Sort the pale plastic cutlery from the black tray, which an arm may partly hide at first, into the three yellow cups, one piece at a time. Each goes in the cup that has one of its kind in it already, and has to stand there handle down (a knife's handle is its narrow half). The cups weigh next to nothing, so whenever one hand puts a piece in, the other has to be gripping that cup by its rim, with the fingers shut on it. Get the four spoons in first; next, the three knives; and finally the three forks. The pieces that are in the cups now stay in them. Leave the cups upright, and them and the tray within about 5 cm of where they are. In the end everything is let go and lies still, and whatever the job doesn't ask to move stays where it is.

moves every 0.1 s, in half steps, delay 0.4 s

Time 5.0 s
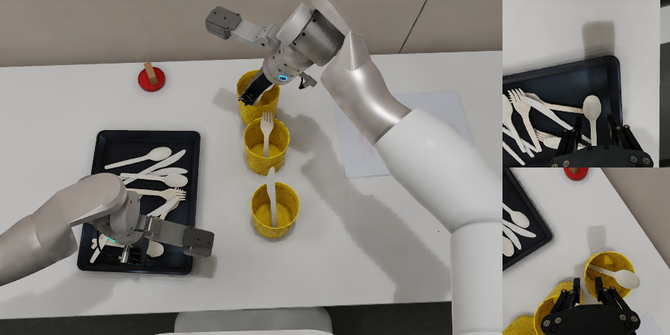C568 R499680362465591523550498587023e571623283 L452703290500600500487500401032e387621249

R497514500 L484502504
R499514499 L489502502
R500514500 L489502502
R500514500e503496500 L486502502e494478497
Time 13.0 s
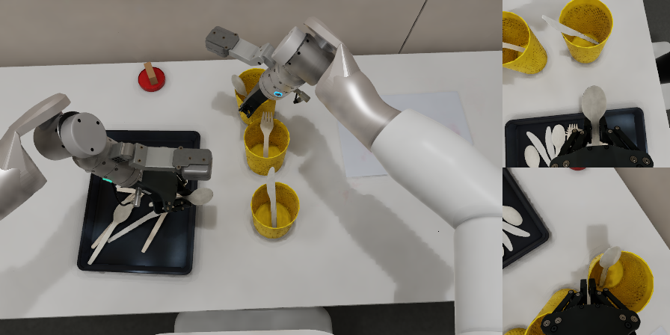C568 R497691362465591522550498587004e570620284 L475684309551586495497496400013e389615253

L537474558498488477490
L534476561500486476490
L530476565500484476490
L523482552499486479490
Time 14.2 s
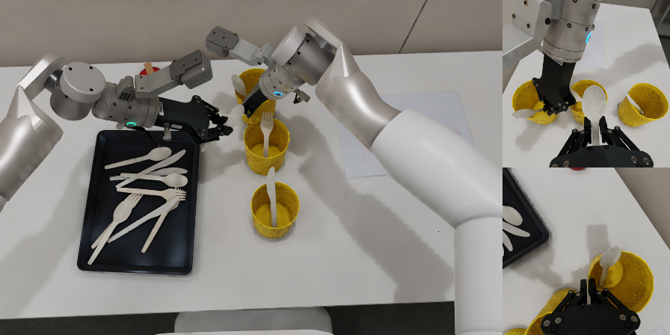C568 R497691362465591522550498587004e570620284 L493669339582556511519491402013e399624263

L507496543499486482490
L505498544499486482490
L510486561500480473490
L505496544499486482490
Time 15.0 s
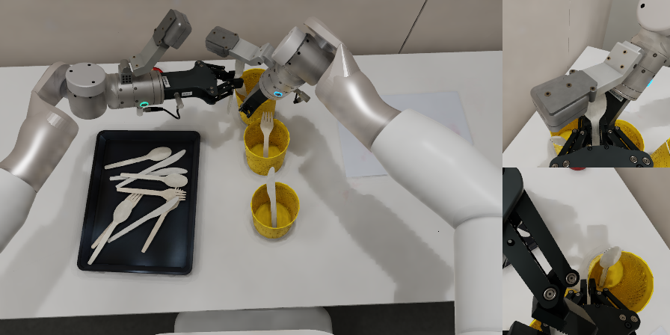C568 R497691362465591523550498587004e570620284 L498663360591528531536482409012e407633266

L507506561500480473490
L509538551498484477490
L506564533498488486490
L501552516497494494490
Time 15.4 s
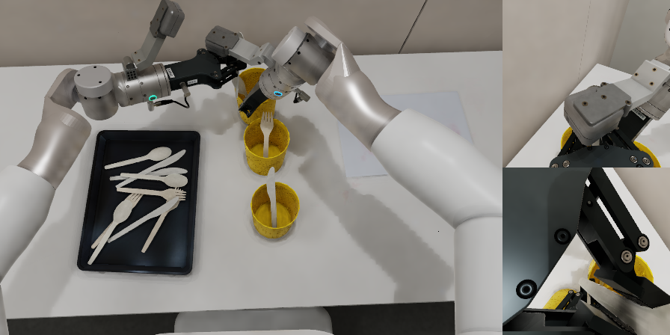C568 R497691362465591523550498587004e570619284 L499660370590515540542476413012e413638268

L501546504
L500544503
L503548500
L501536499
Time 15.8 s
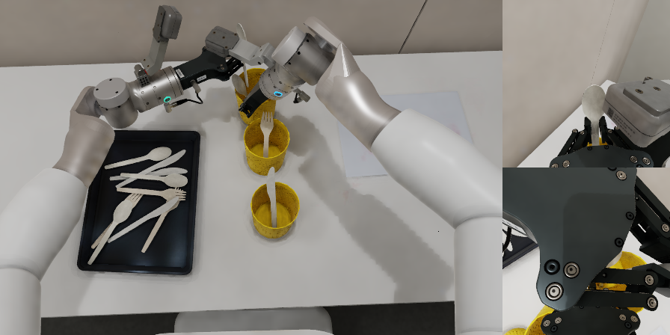C568 R497691362465591523550498587004e570619284 L501666378587503548547470417012e423643270

L500530497
L500528497
L501530499
L500528500
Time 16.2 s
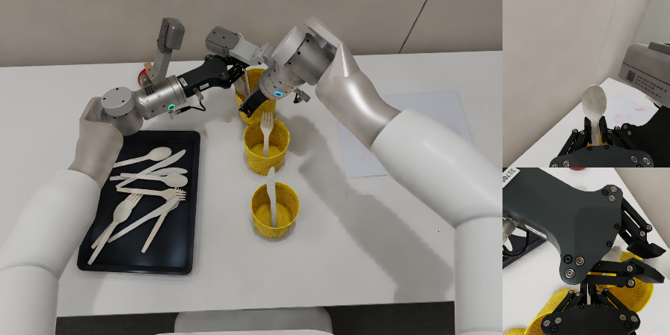C568 R497691362465591523550498587004e570619284 L501672379587502549547470417012e428644271

L500524500
L500520500
L501520499
L501518499
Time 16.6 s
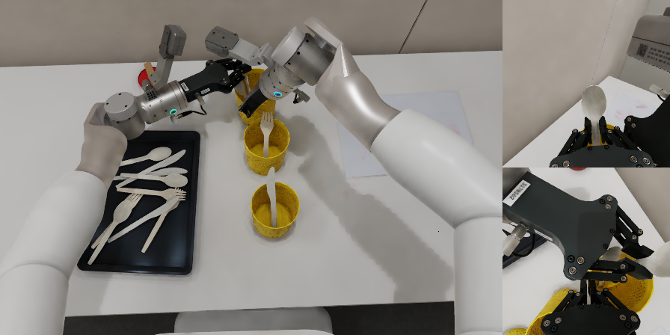C568 R497691362465591522550498587004e570620284 L501677379587502549547469417012e432645272

L501512499
L500506500
L500504500
L501504499
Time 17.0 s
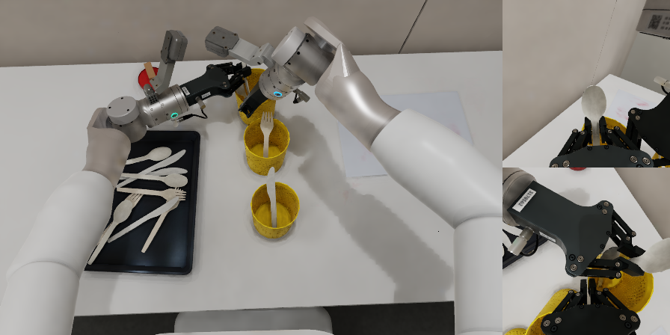C568 R497691362465591523550498587004e570620284 L501680379587502549547469417012e435645272

L501504499
L501504499
L500506500
L500504500
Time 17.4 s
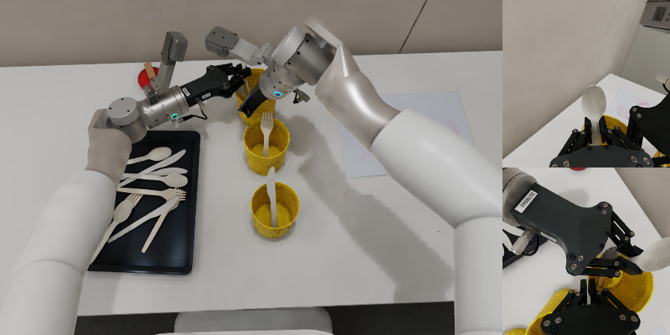C568 R497691362465591523550498587004e570620284 L501681379587502549547469417012e437645273

Le493504495
hold
hold
hold
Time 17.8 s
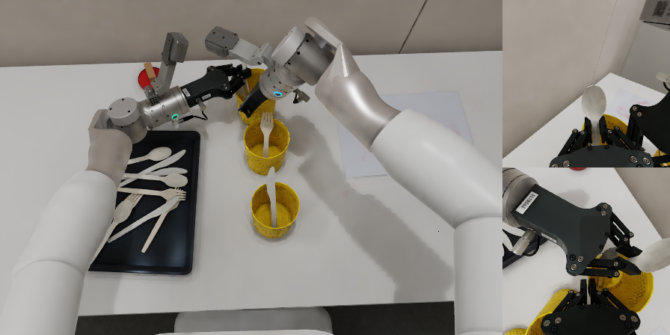C568 R497691362465591522550498587004e570620284 L501682379587503549547470417012e437645273

hold
hold
hold
hold
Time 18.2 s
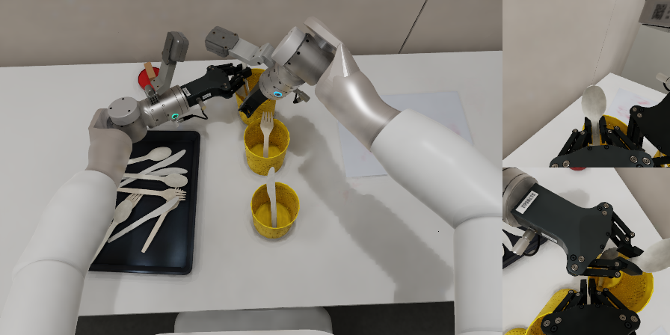C568 R497691362465591522550498587004e570620284 L501681379587503549547470417012e437645273

L500500500500500500525
L500500500500500500525
L500500500500500500520
L500500500500500500505
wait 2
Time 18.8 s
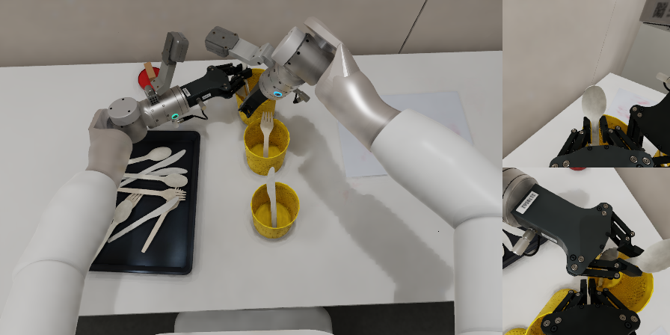C568 R497691362465591522550498587004e570620284 L501681379587503549547470417014e437645273

hold
L489486494497498506500
L476472486493498510500
L464458470491500514500
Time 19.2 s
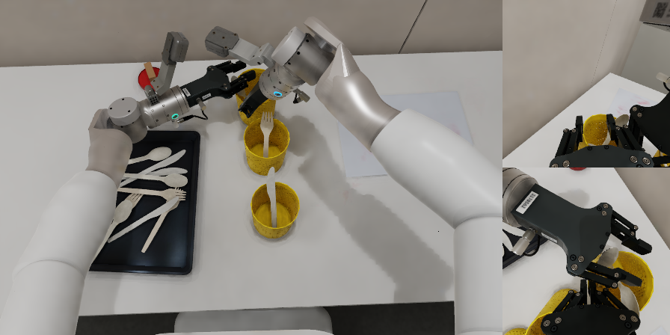C568 R497691362465591522550498587004e570620284 L501681379587503549547470417035e436645272

L462454465489500518500
L470460470492500515500
L466474463489498515506
L458484454484496521506
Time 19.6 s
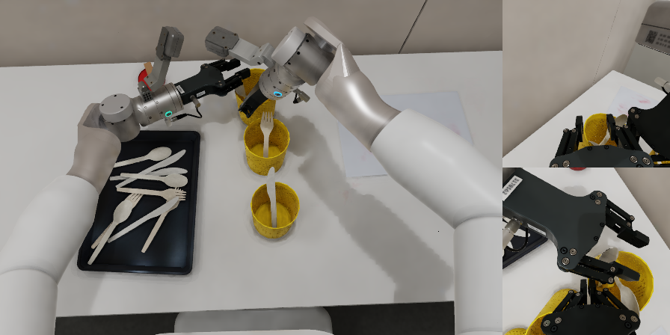C568 R497691362465591522550498587004e570620284 L497678378586509550550468420035e425645269

Re500486503 L458488457488498519505
Re500484503 L464494455489498518500
R507502505 L460504450485496522500
L462508453485498519500
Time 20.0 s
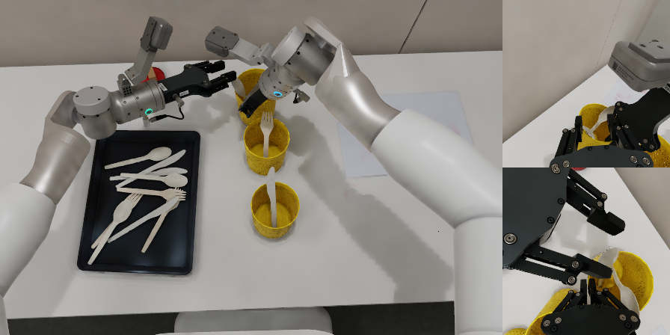C568 R497691362465591522550498587004e570619284 L489673371583525550556467424039e409642262

L462506453487498518500
L458512449485496522500
L464510455488498519500
R500500500500500500520 L466510455485498519500
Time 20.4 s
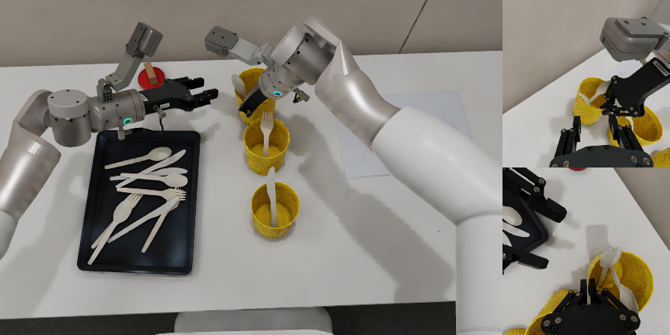C568 R497691362465591523550497587004e570618284 L481674362577542549563468429042e398637256

R500500500500500500520 L458518449483496523500
R500500500500500500515 L466514460488498519500
Re500486503 L468518459485498519500e489494488
Re500484503 L461522452481496523500
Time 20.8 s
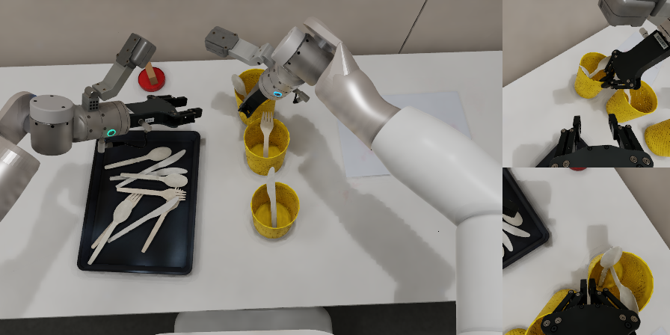C568 R497691362465591522550498587005e570618284 L473677352569557545569470434042e392633251

R504500502 L470514462487496518500
R499482496 L470516465488496519500
R496466493 L462524456483496523500
R494466497 L472516466488498517500e492474500
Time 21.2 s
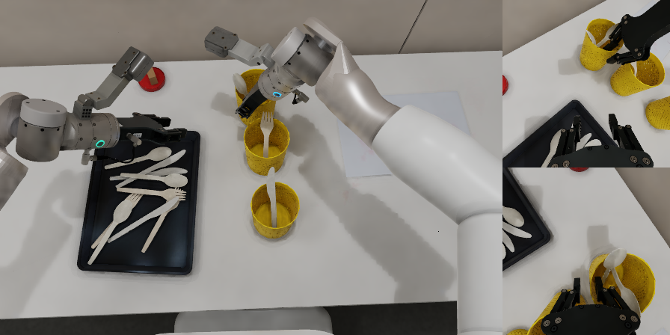C568 R497691362464591522550499587022e570617284 L466681344559570540574473438042e390631248

R493454493 L473516468488498517500e491470502
R493438487 L462524462485496525500
R492440494 L470522465486498521500
R493440493e508454500 L476522465487498518500
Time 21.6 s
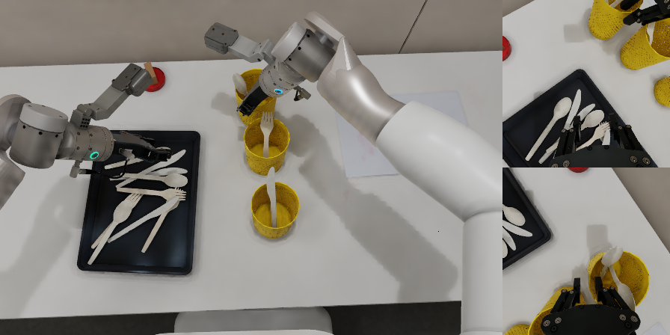C568 R497687361465591523550498587022e571614285 L458687335545584531580478444042e388630247

R495436488e511448500 L470528459482496522500e498452515
R502440496 L469522466486498521500
R514448506505500509500 L464518473489498521500
R526446517508500520500 L467524465484496521500
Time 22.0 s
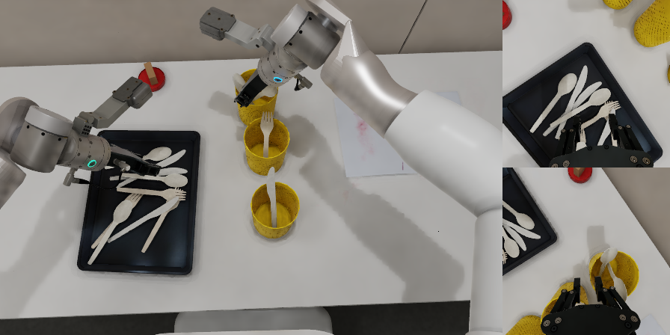C568 R496677360464591522550498587022e573610285 L451691328532592523584484449042e388626248

R533444521509500522500 L467526465485498522500
R533454527512500525500e552484479 L462526465485498525500
R535462538514500530500e552494477 L456532456481496526500
R535482533508502520500 L469522469485498519500
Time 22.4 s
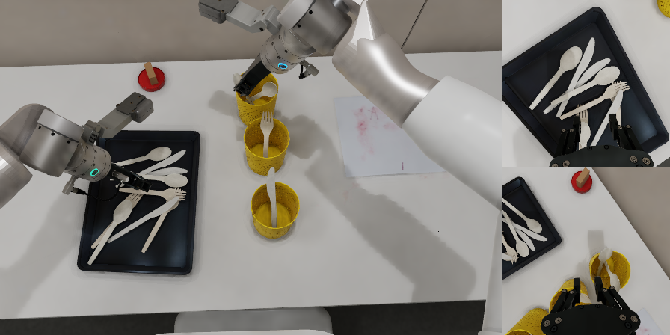C568 R498665360461589525550498587022e577603284 L445697320518597513587490452042e388619250

R520514533506500521500 L483508491495498510500
R507534546512500527500 L496500501
R517542542508504520500 Le504470507
R507548534505502517500 Le505464509
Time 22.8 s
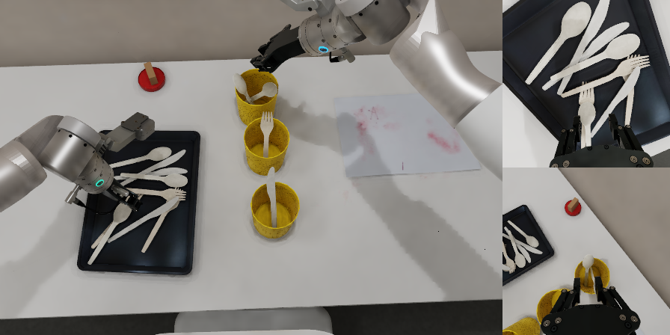C568 R505656367446578532550499587022e588603279 L438702312502600501589498455042e390613255

R496550534506500519500 L494496503
R497562530504500516500
R498544521504502510500
R497534511 Le507468507
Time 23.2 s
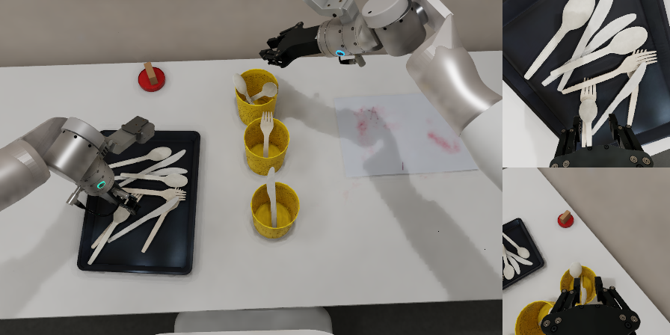C568 R508661375435566537550500587022e589610279 L438703311500600500590500456042e391609256

R497530506 Le508462509
R494530503 L494498503
R496526501
R496520501
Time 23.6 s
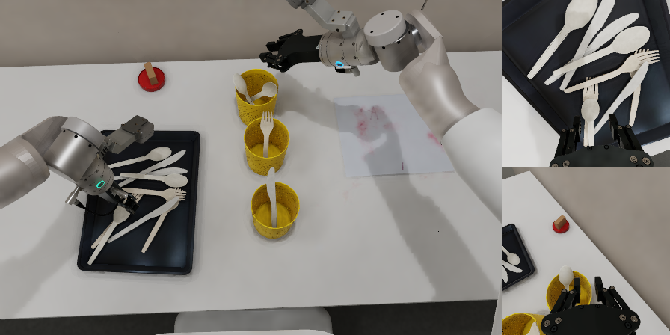C568 R508670380430559539549501587022e585616279 L437703311499600500590501456042e391608257

R496516501 Le511466509
R496514501 Le512462510
R496514501500500503500 L494496503
R496516501
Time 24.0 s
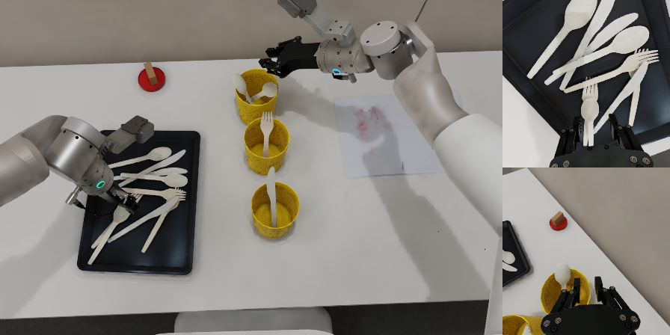C568 R508676381429559540550501587022e583619280 L437703311499600500590501456042e392604258

R496512501
R494504500 Le508478506
R496498501 Le508478506
R496498501
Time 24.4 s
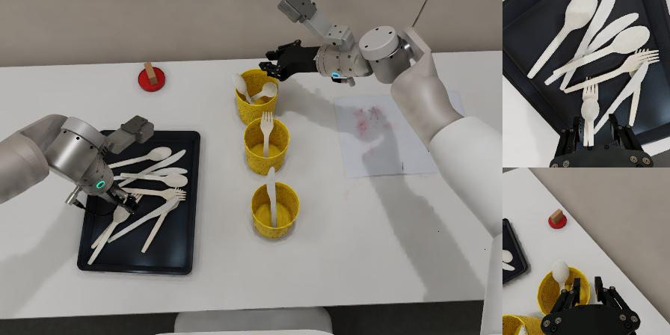C568 R508679381429558540550501587022e582621280 L437703311499600500590501456042e393600259

hold
R494498500
R496496501
hold
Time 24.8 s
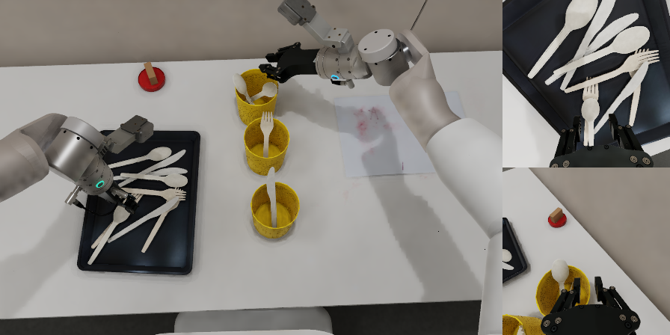C568 R508680381429558540550502587022e581621280 L437703311499600500590501456042e394598259

hold
hold
hold
R500502500496500493500 L500504500
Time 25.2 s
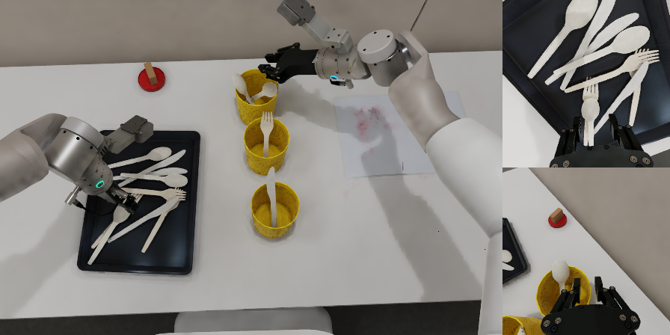C568 R507680381429558540550502587022e581621280 L437703311499600500590501456042e394597259

R500506500492500486500 L499508499
R501508501487498477500 L497508500
R503510503483498470500 L497506500
R503508506484500471500 L496508501500502500500
R504506507487500474500 L494514500
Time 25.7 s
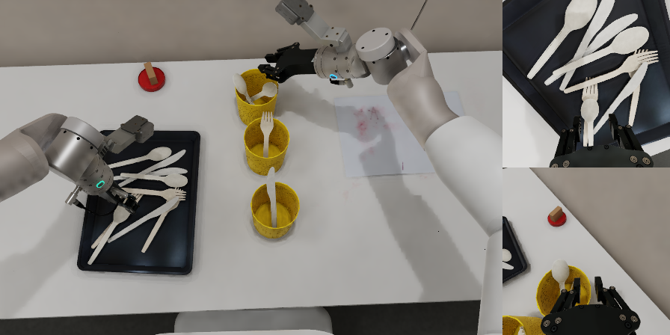C568 R507681381431561539550502587022e580620281 L437703311500600500590500456042e394597259

R508508506489502480500 L494514500e504496504
R505508506494502484500 L494512503500502500500e505496506
R508514503495502488500 L490512504
R504512502496500493500 L493512501
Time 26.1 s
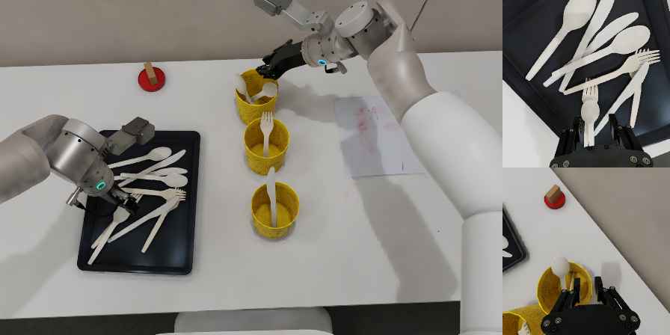C568 R506683381442575531549503587022e571615285 L437704311500600500589500455042e394598260

R507512502 L493514498
R507516502 L493516501
R506518500 L493514501500502500500
R501518499 L494514500
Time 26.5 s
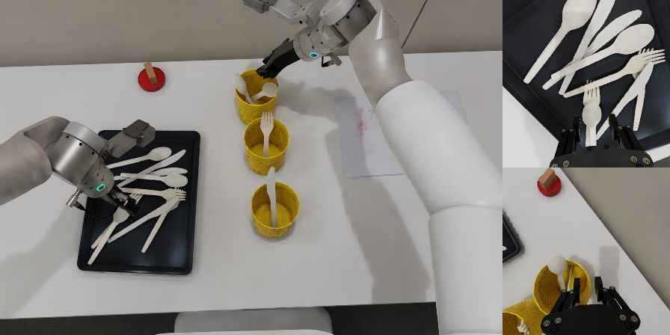C568 R507685381451583526549502587022e559613286 L436707311500600500588500453042e395598260

R503518497 L496516498
R503516497 L496514501
R504516499 L497512500
R503518497 L497510500
